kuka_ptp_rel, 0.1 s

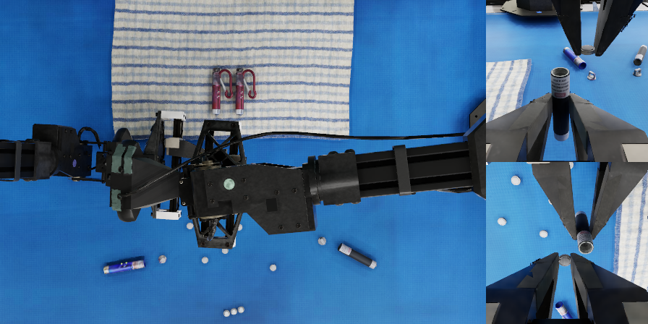R joints 6 27 -15 0 80 10, -48 5 117, 1 -3 -100, 100 -7 2, 7. L joints -4 32 49 0 -81 0, -31 5 68, -7 -100 -1, -100 7 0, 10. Camera -20 -14 860, 0 -1 -100, -2 -100 1

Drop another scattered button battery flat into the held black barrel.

R: PTP_REL {A1 -0.32, A2 0.04, A3 0.21, A4 0.00, A5 -0.27, A6 -0.33}
R: GRIP(4.5)
L: GRIP(0.0)
